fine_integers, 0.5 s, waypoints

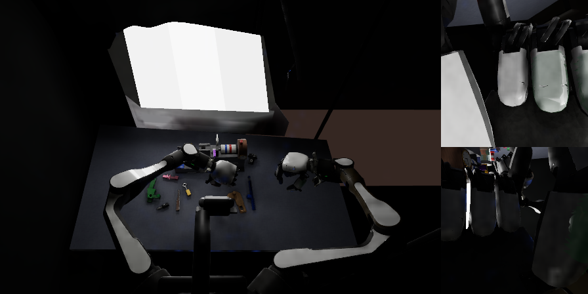R 351 -274 174, -51 49 -71, -70 -72 0, 23, tips 29 98 70, 32 50 73, 19 75 5, 35 73 -7, 50 72 -24. L 396 -35 83, -42 -4 -91, -19 -97 13, 20, tips 38 -101 66, 37 -55 68, 19 -76 8, 34 -73 -5, 46 -74 -24. Camera -130 -3 1137, 57 -1 -82, 0 -100 2
35063,-27432,17437,-24684,9996,10240,2255,2919,9825,6956,3183,4987,7324,1924,7538,491,3524,7298,-718,4971,7211,-2403,39570,-3465,8318,29708,-3199,-6498,2019,3846,-10112,6573,3741,-5522,6761,1911,-7594,803,3408,-7350,-539,4583,-7373,-2413

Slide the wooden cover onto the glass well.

35015,-27521,17363,-24680,10019,10236,2896,2916,9771,6949,3182,5051,7302,1924,7538,491,3521,7297,-722,4970,7211,-2404,40157,-9069,4499,30963,-6535,-8253,2599,3848,-10050,6562,3732,-5584,6743,1917,-7594,810,3409,-7350,-538,4582,-7372,-2414
